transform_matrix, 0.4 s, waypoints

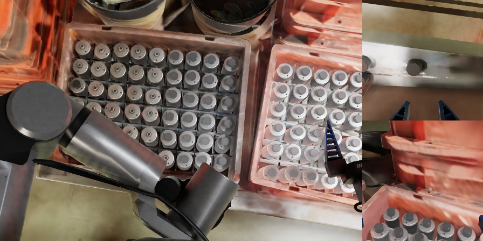R 339 -318 229, 93 25 -27, 27 -96 2, 101. L 198 -44 76, 7 -3 -100, -6 100 -4, 24. Camera 180 -12 1020, 17 1 -98, 7 -100 0
right matrix: 0.257 0.266 0.929 0.339 0.090 -0.964 0.251 -0.318 0.962 0.019 -0.272 0.229; gripper: 0.101
left matrix: -0.995 -0.063 0.073 0.198 -0.065 0.997 -0.034 -0.044 -0.070 -0.039 -0.997 0.076; gripper: 0.024

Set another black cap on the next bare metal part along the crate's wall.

left matrix: -0.998 -0.003 0.069 0.193 -0.005 0.999 -0.039 -0.057 -0.069 -0.039 -0.997 0.039; gripper: 0.023
